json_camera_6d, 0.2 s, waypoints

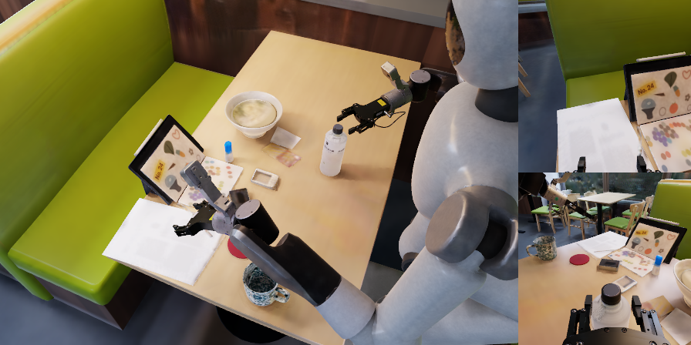R 258 -144 1174, -88 45 -16, -45 -68 58, 52. L -175 111 994, -68 2 73, 55 -64 53, 69. Camera 987, 0 -65 -76
{"right": {"position": [0.258, -0.144, 1.174], "rotation": [-0.151, -0.585, -0.797, -0.453, -0.675, 0.581], "gripper": 0.052}, "left": {"position": [-0.175, 0.111, 0.994], "rotation": [-0.482, -0.768, -0.423, 0.554, -0.641, 0.532], "gripper": 0.069}}

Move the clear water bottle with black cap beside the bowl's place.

{"right": {"position": [0.243, -0.136, 1.170], "rotation": [-0.149, -0.582, -0.799, -0.459, -0.675, 0.578], "gripper": 0.052}, "left": {"position": [-0.175, 0.111, 0.994], "rotation": [-0.482, -0.768, -0.423, 0.554, -0.641, 0.532], "gripper": 0.069}}
